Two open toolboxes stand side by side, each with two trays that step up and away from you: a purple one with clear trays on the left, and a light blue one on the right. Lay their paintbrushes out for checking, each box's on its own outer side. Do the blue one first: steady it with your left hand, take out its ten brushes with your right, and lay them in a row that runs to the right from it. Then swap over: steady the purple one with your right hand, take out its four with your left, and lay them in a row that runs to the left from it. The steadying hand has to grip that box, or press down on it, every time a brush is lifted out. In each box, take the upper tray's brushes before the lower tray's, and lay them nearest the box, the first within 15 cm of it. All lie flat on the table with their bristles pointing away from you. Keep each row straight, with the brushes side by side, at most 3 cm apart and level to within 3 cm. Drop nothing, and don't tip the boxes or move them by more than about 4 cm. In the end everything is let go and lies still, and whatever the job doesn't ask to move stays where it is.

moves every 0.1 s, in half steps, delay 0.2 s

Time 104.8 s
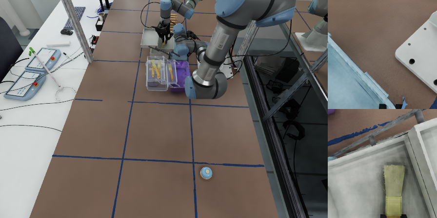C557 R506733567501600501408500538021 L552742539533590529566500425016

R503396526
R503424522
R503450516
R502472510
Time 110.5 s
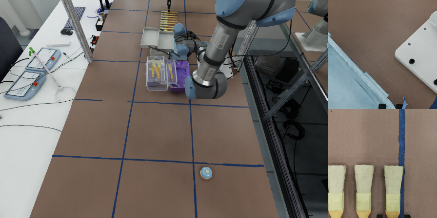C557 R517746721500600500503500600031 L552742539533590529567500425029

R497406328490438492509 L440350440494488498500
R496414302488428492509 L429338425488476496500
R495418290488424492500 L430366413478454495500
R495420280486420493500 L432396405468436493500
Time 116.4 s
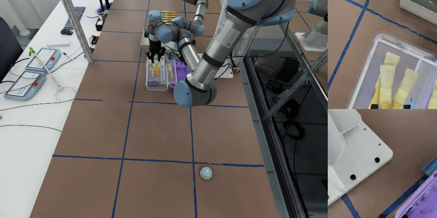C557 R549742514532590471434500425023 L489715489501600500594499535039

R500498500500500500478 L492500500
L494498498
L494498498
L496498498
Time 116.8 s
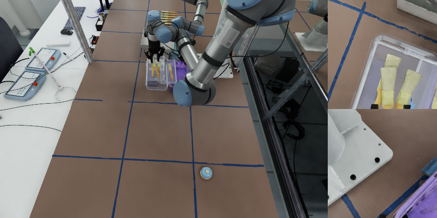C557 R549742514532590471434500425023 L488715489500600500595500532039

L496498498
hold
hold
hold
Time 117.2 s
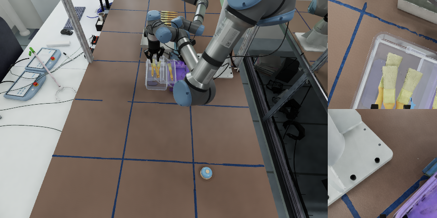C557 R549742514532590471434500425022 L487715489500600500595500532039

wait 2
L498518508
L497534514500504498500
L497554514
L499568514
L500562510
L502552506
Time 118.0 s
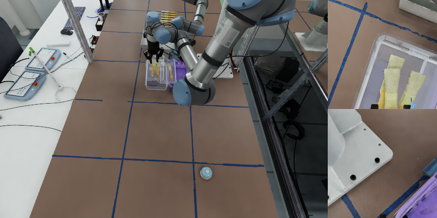C557 R549742514532590471434500425022 L486719490500600500595500531039

L502538504
L504528502
L504518500
L504512500
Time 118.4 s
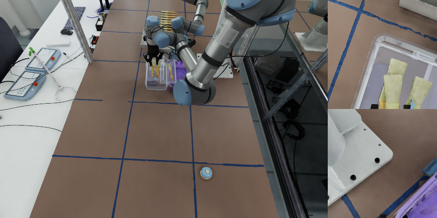C557 R549742514532590471434500425022 L486725491500600500595500530039

L504510500500500500462
L504508500500500500462
L504506500500500500462
L504504500
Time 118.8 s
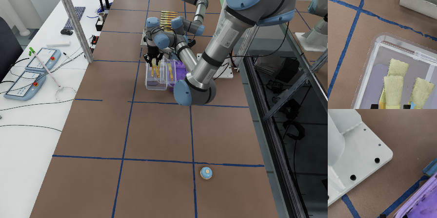C557 R549742514532590471434500425022 L486726491500600500595500530039

L502488500500500500473
L502472500500500500480
L502448494500500500480
L500426490500500500480
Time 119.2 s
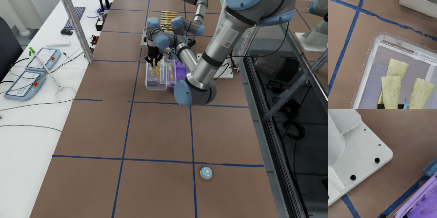C557 R549742514532590471434500425022 L486726491500600500595500531021

L495424480
L493428474
L495446478
L495464482
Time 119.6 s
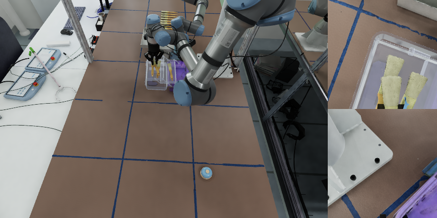C557 R549742514532590471434500425022 L487720489501600500595500530021

L496478488
L496486494
L496490496
L496494498
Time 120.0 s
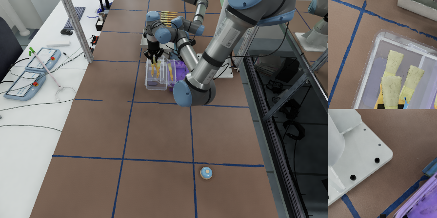C557 R549742514532590471434500425022 L487715487501600500595500530021

L496496498
hold
hold
hold
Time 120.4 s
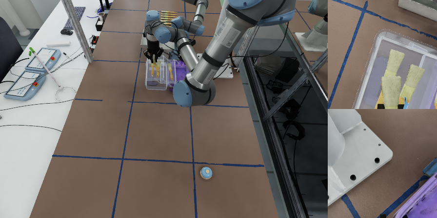C557 R549742514532590471434500425022 L486714487500600500595500531021

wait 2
L505502486500492500490
L509502470500482500490
L519500427500460500490
L528496391500438500490
L534492356500418500490
L539490334500406500490
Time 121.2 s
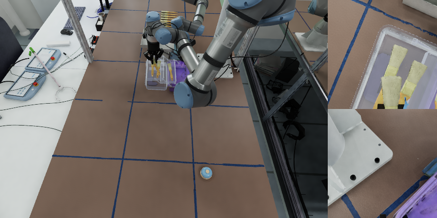C557 R549742514532590471434500425022 L487714481500600500592500540021

L543490320500398500490
L544490314500394500490
L546494310500392500490
L548498310500392500490
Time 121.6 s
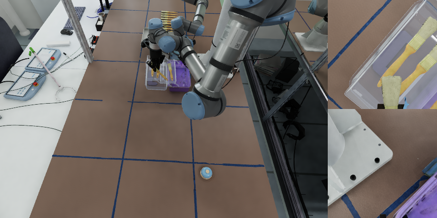C557 R549742514532590471434500425022 L492714461500600500569500573021

L545524320500396502490
L543550330500402502490
L534596362500422502490
L528636393500438500490
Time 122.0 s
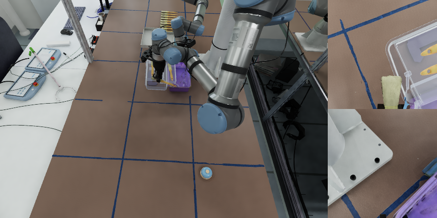C557 R549742514532590471434500425022 L497715439500600500531500595021

L519664429500460500490
L514678457500476500490
L509664476500488500490
L508646488
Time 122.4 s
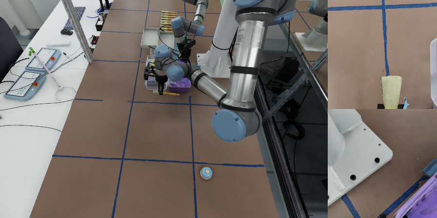C557 R549742514532590471434500425022 L500731427500600500507500600021

L506610494
L504578498
L504550500
L502532502
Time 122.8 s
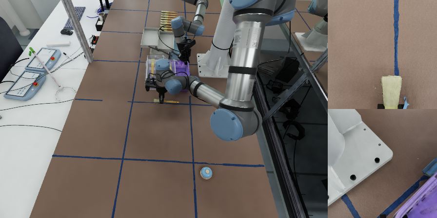C557 R549742514532590471434500425022 L500746425500600500504500600021

L502518502500500500518
L502512502500500500518
L502506502500500500518
L502504502500500500518
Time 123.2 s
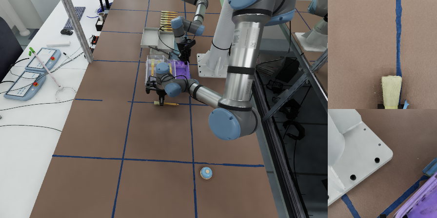C557 R549742514532590471434500425022 L500751425500600500504500600021

L502502502500500500517
hold
hold
hold
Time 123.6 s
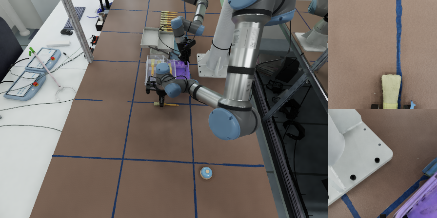C557 R549742514532590471434500425022 L500751425499600500504500600038

L500480500
L500460500
L500408500500514498500
L498360498500528500500
L496326510500554500500
L493304522500576500500
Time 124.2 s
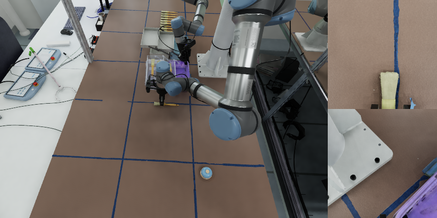C557 R549742514532590471434500425022 L501747426500600500506500600038

L484318557500594500500
L478340589500606500500
L467384633500610500500
L459424666500610500500
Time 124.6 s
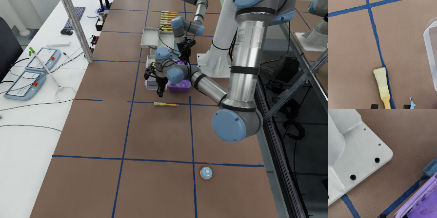C557 R549742514532590471434500425022 L500723430500600500539500592038

L452458692500608500500
L448484708500604500500
L449500716500602500500
L447508722500602500500
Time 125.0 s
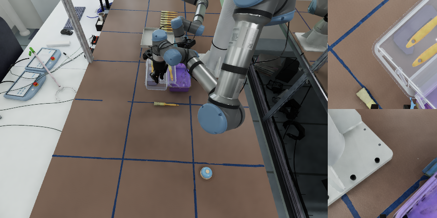C557 R549742514532590471434500425022 L494715450500600500576500565038

L447512722500600500500
L449512720500598500500
L458510686500582500500
L464508652500566500500
